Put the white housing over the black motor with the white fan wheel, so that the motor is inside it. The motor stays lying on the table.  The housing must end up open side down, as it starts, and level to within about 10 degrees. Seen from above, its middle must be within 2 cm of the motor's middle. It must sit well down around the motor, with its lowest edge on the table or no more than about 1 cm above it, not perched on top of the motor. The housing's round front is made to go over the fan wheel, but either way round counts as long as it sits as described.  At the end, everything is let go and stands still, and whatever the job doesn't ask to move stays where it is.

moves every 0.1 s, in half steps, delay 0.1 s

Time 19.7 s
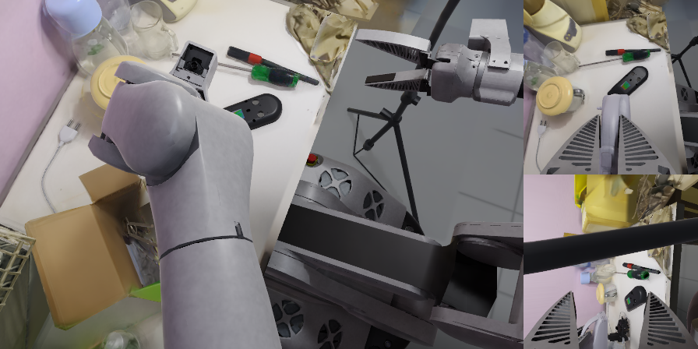C572 R541663356412533534533594492119e674633266 L468661322496592540594518470030e512556220

L491502504500504500490
L493504503
L494504502
L497504499
L499504498
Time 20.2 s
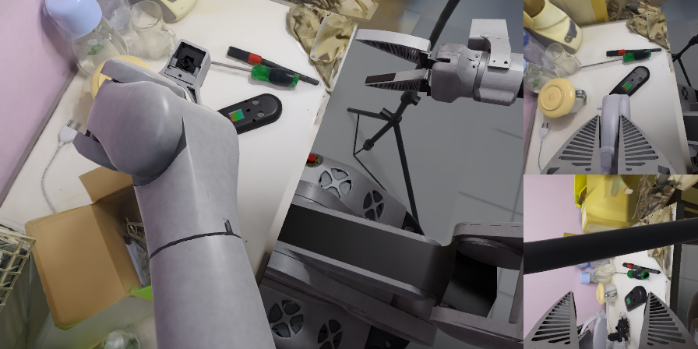C572 R541663356412533534533594492119e674633266 L466661323497592540593518468030e511557221

L499504498
L499504498
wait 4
L500512500
L500522500504500499490
L498538501508500499490
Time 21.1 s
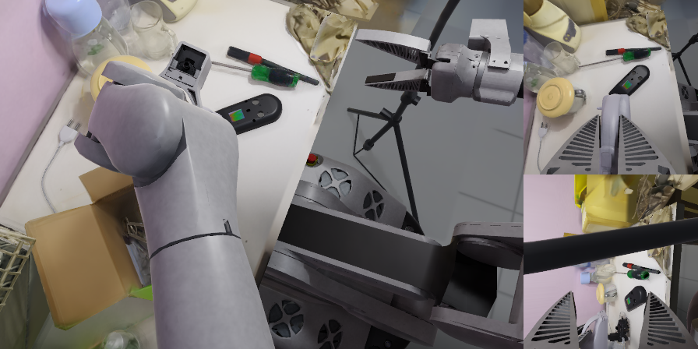C572 R541663356412533534533594492119e674633266 L466662323497592540593518467030e511558221

L497550499510500498490
L499556498509500496490
L499556496507498495490
L497554497
L497548497
